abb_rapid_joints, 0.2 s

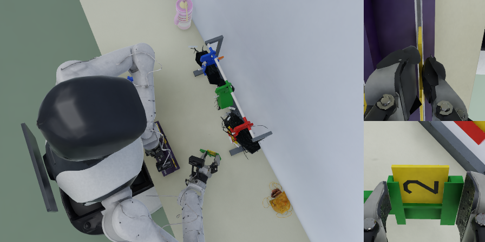R joints -28 -33 -29 -97 -42 34 -35, 398 -142 96, 76 63 -14, 62 -66 42, 60. L joints 18 -72 21 -119 34 20 -62, 149 -32 71, 0 -26 -97, -100 -2 1, 2. Camera 193 -221 1330, 11 23 -97, 92 -40 1
T_ROB_R: MoveAbsJ [-28.3,-33.0,-28.7,-97.0,-42.4,33.8,-35.2], vmax, fine, tool0;
T_ROB_R: g_MoveTo 60.3;
T_ROB_L: MoveAbsJ [18.5,-72.5,21.3,-119.0,34.0,20.0,-62.3], vmax, fine, tool0;
T_ROB_L: g_MoveTo 2.0;

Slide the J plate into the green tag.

T_ROB_R: g_MoveTo 19.4;
T_ROB_L: MoveAbsJ [17.6,-72.2,20.4,-120.4,33.4,20.5,-63.3], vmax, fine, tool0;
T_ROB_L: g_MoveTo 0.0;
